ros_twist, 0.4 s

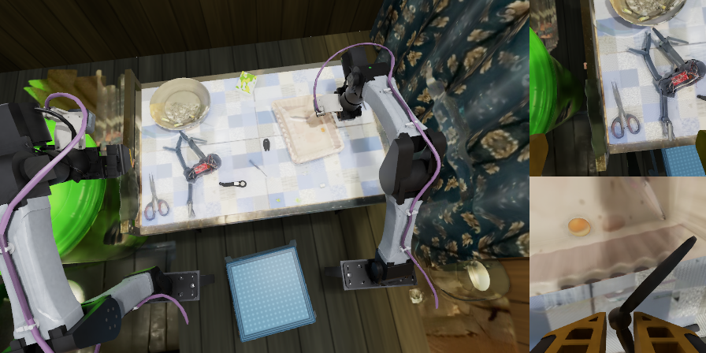R 490 -256 77, 20 3 -98, 98 7 20, 13. L 282 351 315, 48 0 -88, -2 -100 -2, 93. Camera 32 5 876, 31 -1 -95, -6 -100 -1

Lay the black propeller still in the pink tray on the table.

right_twist: {linear: {x: -0.036, y: -0.100, z: -0.083}, angular: {x: 0.02, y: 0.18, z: -0.34}}
right_gripper: {position: 0.010}
left_twist: {linear: {x: 0.000, y: 0.000, z: 0.000}, angular: {x: 0.00, y: 0.00, z: 0.00}}
left_gripper: {position: 0.093}
